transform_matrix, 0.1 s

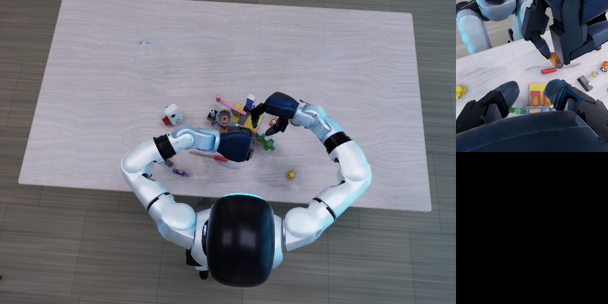R 286 -65 218, -51 39 -76, 45 88 15, 29, tips -17 72 127, -17 109 126, -51 51 53. L 248 2 189, 46 -15 -88, -46 -89 -8, 17, tips 1 71 125, 2 94 130, 43 43 56. Camera 31 27 996, 23 1 -97, 3 -100 0
right matrix: -0.733 0.450 -0.510 0.286 0.265 0.880 0.394 -0.065 0.626 0.154 -0.764 0.218; gripper: 0.029; thumb: -0.017 0.072 0.127; index: -0.017 0.109 0.126; middle: -0.051 0.051 0.053
left matrix: 0.763 -0.456 0.458 0.248 -0.438 -0.886 -0.154 0.002 0.476 -0.083 -0.876 0.189; gripper: 0.017; thumb: 0.001 0.071 0.125; index: 0.002 0.094 0.130; middle: 0.043 0.043 0.056

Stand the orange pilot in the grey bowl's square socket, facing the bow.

right matrix: -0.671 0.457 -0.584 0.287 0.251 0.881 0.400 -0.043 0.697 0.122 -0.706 0.225; gripper: 0.026
left matrix: 0.756 -0.457 0.468 0.250 -0.434 -0.886 -0.164 0.000 0.489 -0.079 -0.868 0.192; gripper: 0.000; thumb: 0.001 0.070 0.125
